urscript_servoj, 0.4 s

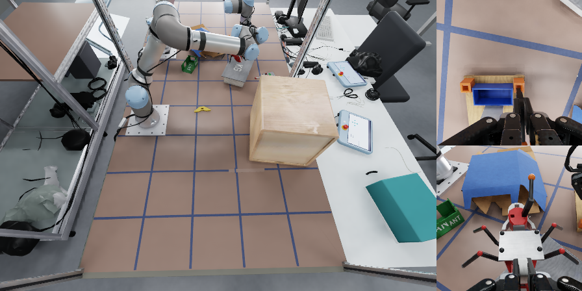R joints 102 -55 70 -88 -48 -109, 585 70 202, -36 62 -70, 89 45 -6, 11. L joints -86 -120 -88 -63 93 82, 662 302 102, -1 5 -100, -98 -21 0, 8. Camera 421 -1124 993, 3 49 -87, 100 -3 2
servoj([1.7823, -0.9515, 1.2143, -1.5317, -0.8373, -1.9097]) # right
rq_move(223) # right
servoj([-1.4967, -2.0884, -1.5378, -1.1072, 1.6190, 1.4361]) # left
rq_move(232) # left

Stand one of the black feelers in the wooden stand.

rq_move(254) # right
servoj([-1.4969, -2.0963, -1.5418, -1.0967, 1.6191, 1.4359]) # left
rq_move(254) # left
